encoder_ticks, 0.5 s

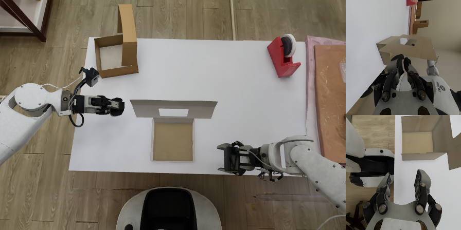R joints -27 -9 7 -114 -43 -47 9, 299 -180 113, 2 77 -64, 100 -3 0, 65. L joints 23 -37 -14 -74 -57 -10 -61, 461 149 189, 7 -93 -36, 2 -36 93, 0. Camera 231 -21 881, 28 0 -96, 0 -100 0
1744,1942,2131,756,1562,1513,2155,65,2310,1627,1894,1205,1394,1938,1349,0

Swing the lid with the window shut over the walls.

1743,1945,2134,755,1562,1513,2151,66,2283,1516,1845,1355,1391,1956,1278,0
